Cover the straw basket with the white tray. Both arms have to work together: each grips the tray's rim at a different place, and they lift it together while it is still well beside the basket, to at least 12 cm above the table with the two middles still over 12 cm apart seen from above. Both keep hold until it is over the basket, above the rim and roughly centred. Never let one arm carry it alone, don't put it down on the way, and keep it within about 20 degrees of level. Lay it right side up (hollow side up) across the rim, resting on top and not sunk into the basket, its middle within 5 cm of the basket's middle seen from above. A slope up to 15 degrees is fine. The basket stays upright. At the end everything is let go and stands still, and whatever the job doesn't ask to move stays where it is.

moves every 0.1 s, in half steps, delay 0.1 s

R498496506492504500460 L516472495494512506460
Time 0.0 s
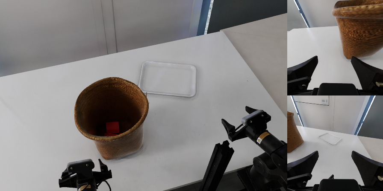C552 R580734411457531585587491548100 L448744368476544586597508523100

R498492514483506501460 L531442487490526512460
R493482527474510502460 L545406476486538519460
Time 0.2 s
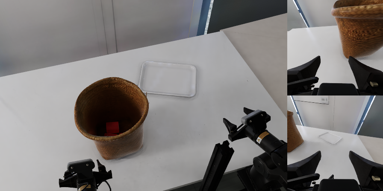C552 R579735412458535584588493547065 L450742367481547586598510516065

R490476539470512503464 L546386466483544522464
R486474552468514507477 L542378465480546525478
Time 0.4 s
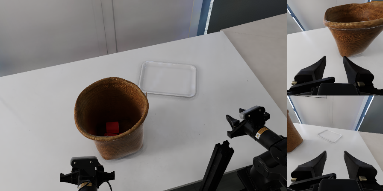C552 R579734414461544581589496545037 L455731365489548587599516503037

R483476562466516508492 L539380468476548528493
R481482574467518511500 L540384485476548530500
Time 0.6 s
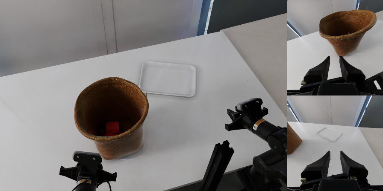C552 R577732419464552577591502541029 L459721362498553585597522488031

R479488581467518511500 L544388501476548530500
R478498590469516511500 L558400529476548530500
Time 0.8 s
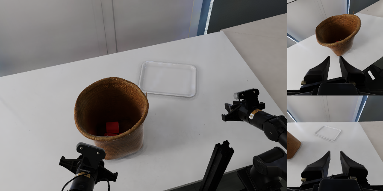C552 R576732425466559573593509536029 L463711362506559581592529472031

R477502593471516512500 L569408547478546531500
R478508596474514511500 L590428568480544531500
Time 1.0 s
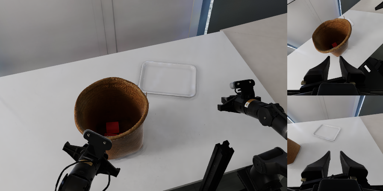C552 R573733432467566568594516530029 L468702366512564576584533458031

R478514596476514509500 L604444581483542533500
R481520593479514508500 L615470587485538533500
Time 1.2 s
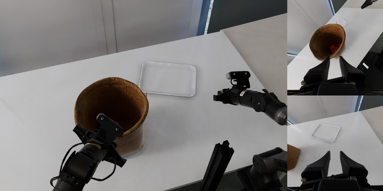C552 R571735440469571563595520525029 L477697372516570570574538444031

R483524587480512510500 L618488590490532531500
R484524583482512511500 L621510588492530531500
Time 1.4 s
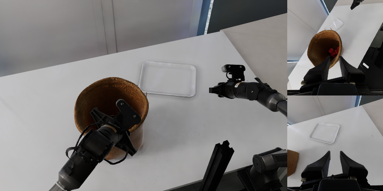C552 R570738448469574560595524520029 L487696379516574565565542436031

R484526579482510509500 L625522588495530528500
R483530572484510510500 L626538586498528527500
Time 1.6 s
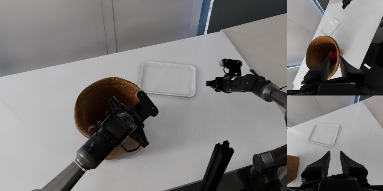C552 R568740454469576557595527515029 L497698387514578561555545430031

R486532571484510510500 L624550585498526527500
R487532569486510510500 L615564582500524525500
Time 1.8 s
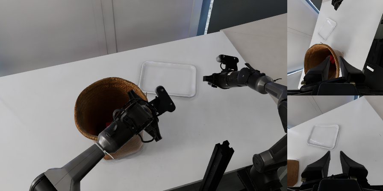C552 R567743460469578554595531511029 L508704394512581558546547425031

R487532569487508508500 L609574580503524524500
R487532567487508508500 L599588579503524524500
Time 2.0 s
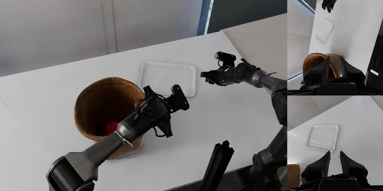C552 R565746466468580551594533507029 L517711400509582557537550422031

R488534565486508510500 L593596578505522525500
R490534564488508513500 L580606578505522525500
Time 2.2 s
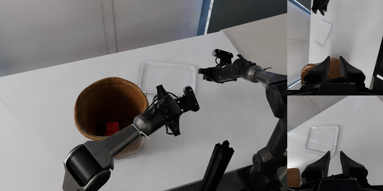C552 R564750471468581549594535504029 L524720406507583556529552420031

R490534564488508513500 L570612579505520525500
R490534564488508511500 L551618577505520523500
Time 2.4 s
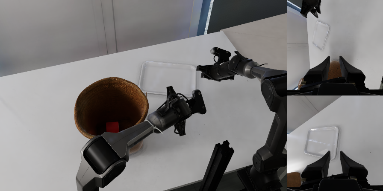C552 R563753477466582547592539499029 L530730412503583556520554418031

R490534564488508511500 L539622577505520523500
R492532558489508513500 L521616574504518520500
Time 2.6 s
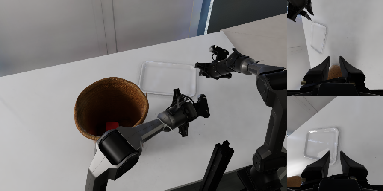C552 R562757482465582545591540497029 L533741417501583556512555417031

R493530555489508513500 L504608573504514520500
R496526547492506512500 L490592566505512518500
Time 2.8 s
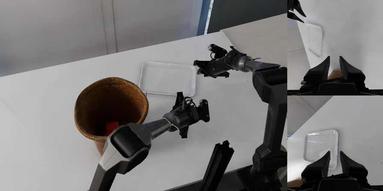C552 R561760487463582543590544493029 L534752423498583555505555417031

R497522543493504510500 L486580558504512514500
R498510527496504507500 L492546539504508508500
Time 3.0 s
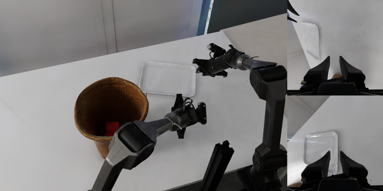C552 R561763490462582542588546491029 L532760427496583556500556417031

R500502513 L499516523503504503500
R503496505 L505498512
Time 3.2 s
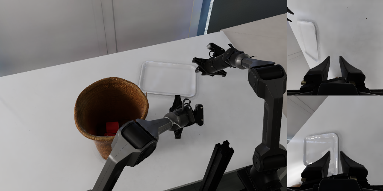C552 R561764491461582541588546490029 L531763429495583556498556417031

R501494504 L505494510
R501494504 L504496508
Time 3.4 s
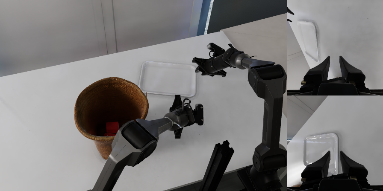C552 R561764491461582541588547490029 L532762429495583556498556417031

R501494504 L504498508
R503496503 L502498507
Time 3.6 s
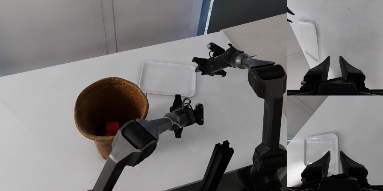C552 R561763492461582541588547490029 L532762429495582557498556418031

hold
hold
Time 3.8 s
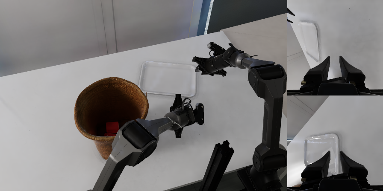C552 R561763492461582541587547489029 L532762430496582557498557418031

hold
hold
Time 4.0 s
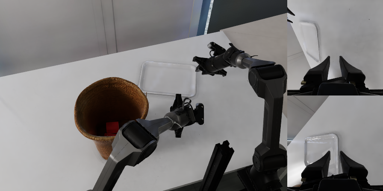C552 R561763492461582541587547489029 L532762430496582557498557418031

hold
R502510515
R503518530
R499530535500502500500
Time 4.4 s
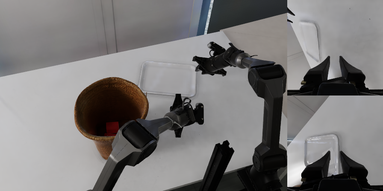C552 R561764494460582541587548489029 L532762430495582557498557418031

R492538531
R486544523
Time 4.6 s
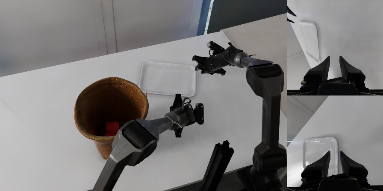C552 R561767497461582541587548489029 L532762430495582557498557418031

R481544521
R483540515
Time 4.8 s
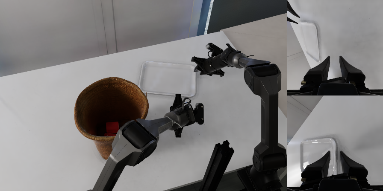C552 R560772498461583540587548487029 L532762430495582557498557418031

R484536510
R489520507
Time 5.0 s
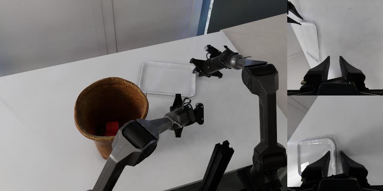C552 R559774499460582541587548487029 L532762430495582557498557418031

R492512504
R496512499
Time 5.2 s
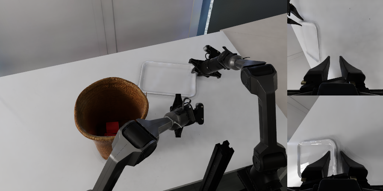C552 R558774500460582542586549487029 L532762430495582557498557418031

R497512497
R497512497
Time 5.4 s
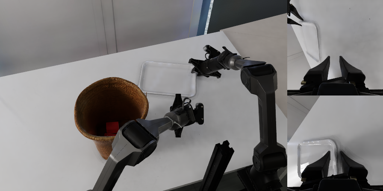C552 R558774500460582542587549488029 L532762430495582557498557418031

R499512496
R499510496
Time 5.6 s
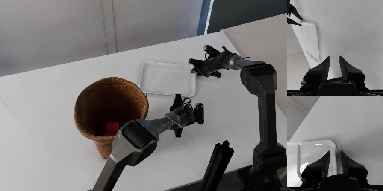C552 R558774500461581543587548488029 L532762430495582557498557418031

R499510496
R500510494
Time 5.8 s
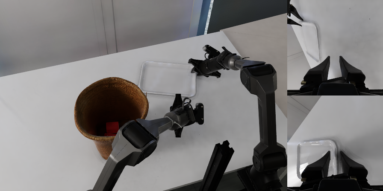C552 R558774500461581543587548489029 L532762430495582557498557418031

R499514497498500499495
R496518501498500499495
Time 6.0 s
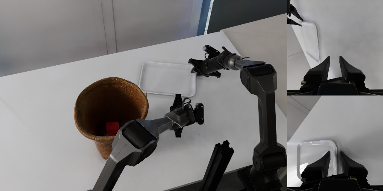C552 R558775500461581543587548489027 L532762430495582557498557418031

R494516498498500499494
R495516496496500499494
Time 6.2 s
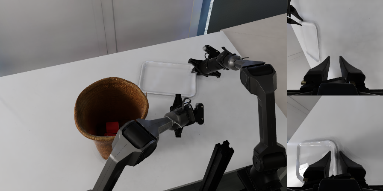C552 R558775501461581544587548489023 L532762430495582557498557418031

R495516494496500499494
R496514492496500501494
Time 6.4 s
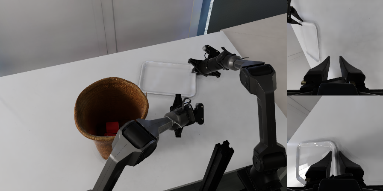C552 R558775502461581544587548489018 L532762430495582557498557418031

R495512490496500501494
R495512490496498501494
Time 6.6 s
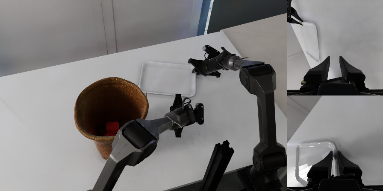C552 R558775502462581544587548488013 L532762430495582557498557418031

R495510490496498501495
R497510491496498501495
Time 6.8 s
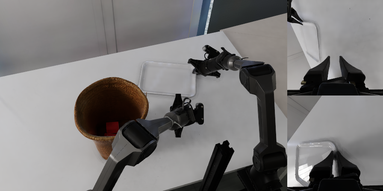C552 R558776502461581544587548489009 L532762430495582557498557418031

R500508494496500499495
R500506494498500499495
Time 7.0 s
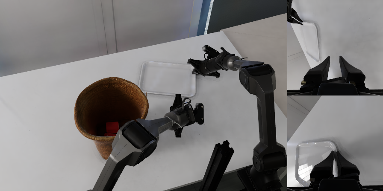C552 R558776502461581544587548488009 L532762430496582557498557418031

R501506496498500499495
R500508494498500499507
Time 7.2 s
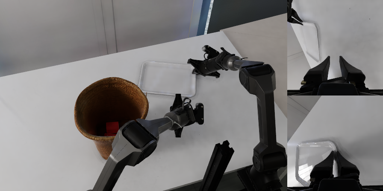C552 R558776501461581544587548488009 L532762430496582557498557418031

R512502481498498499490
R527498469498496499491
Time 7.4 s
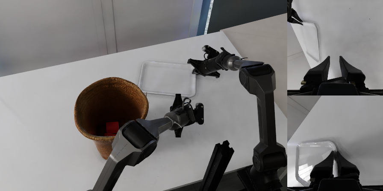C552 R558776501461581544587548488009 L532762430496582557498557418031

R542498448498492499492
R553500437499488497492
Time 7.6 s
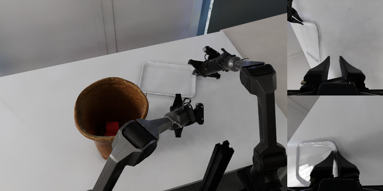C552 R559775498461581543586549487009 L532762430496582557498557418031

R563500434501486496492
R565500433501484496492
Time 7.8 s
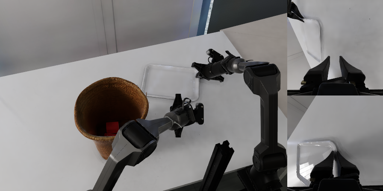C552 R563775493459581542586549489009 L532762430496582557498557418031

R565500433501484496492
R565498433504486495492
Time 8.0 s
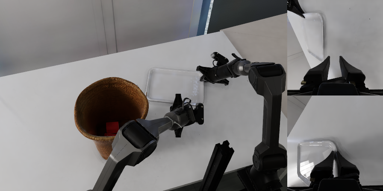C552 R568775487457581540586550491009 L532762430496582557498557418031

R561498440506486495492
R559498447506488494492
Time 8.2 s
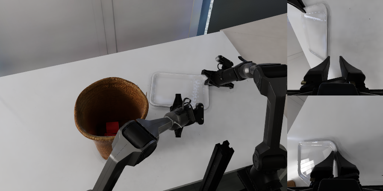C552 R572775482456581538586551492008 L532762430496582557498557418031

R542496467507490492492
R530496484507492492492
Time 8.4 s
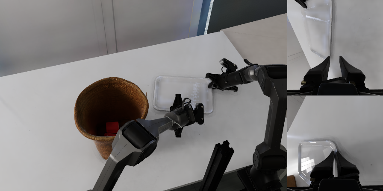C552 R575775478454581537586551494008 L532762430496582557498557418031

R520496496507494492492
R519496500507494492492
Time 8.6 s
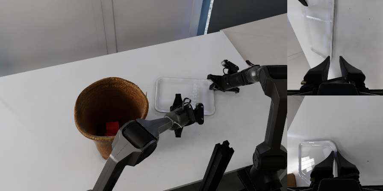C552 R575775477454581537586552494008 L532762430496582557498557418031

R519496500507494492492
R519496500507496490492
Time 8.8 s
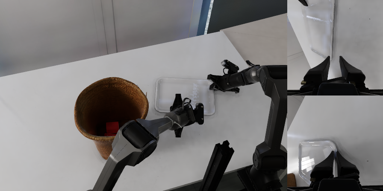C552 R575775477454580537585552495008 L532762430496582557498557418031

R516496501505496491492
R514496502505496491493
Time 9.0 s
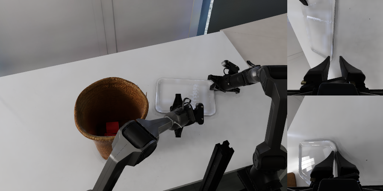C552 R575775477454580537585552495008 L532762430496582557498557418031

R513496504507496492492
R513496504507496492493
R511496504507496492493 L502508521501502503500
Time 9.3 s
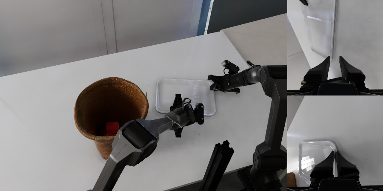C552 R575775477454581537586551495008 L532762430496582557498557418031

R511496506504496493492 L503516543500502506500
R511496506506496494492 L500530552501500509500
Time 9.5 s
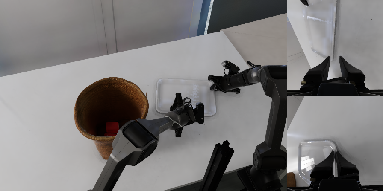C552 R575775476454581537586551495008 L533763433496582558496558418031

R508496507506496494492 L497540549499500510500
R508496507506496494492 L492548537498498508500
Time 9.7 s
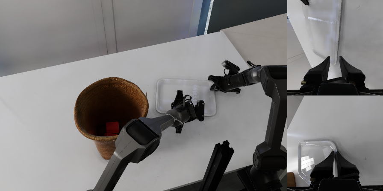C552 R576775476454581537586551496008 L534766438495581558495558419031

R506496506504498495492 L490548531498498508500
R506496506 L491544520
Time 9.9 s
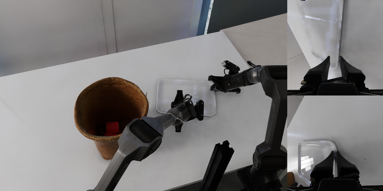C552 R576775476454581537586550496008 L533771441493582557494557418031

R506498506 L493538510
R505498506 L494524505
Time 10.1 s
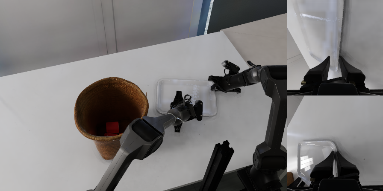C552 R576775476455581537587550497008 L533772443492581558493558419030

R503498505 L494522498
R503498505 L493522496
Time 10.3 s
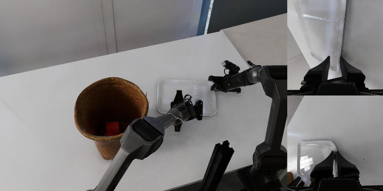C552 R576775476455581537587550497008 L533772443492581559493558419030

R503498505 L493524496
R503498505 L493522496
R501498504 L492522493
R501498504 L492522493
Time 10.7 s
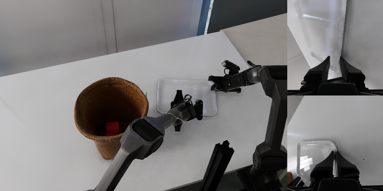C552 R576775476455581537587549497008 L533772443493581559493558419030

L494520494
L494520494
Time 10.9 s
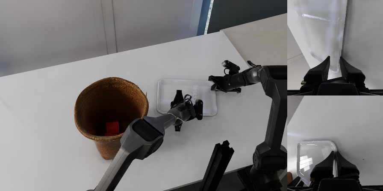C552 R576775477455581537587549497008 L533772443493580559494559419030

L494520494
L493520496497500501495
L493520496497500501495
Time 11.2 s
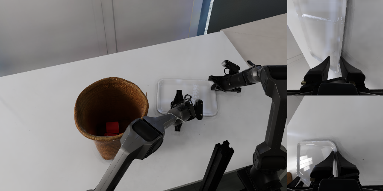C552 R577775477456581538587549498009 L533772443493581559494559419028

L493520496495500503494
L493516496497500503494
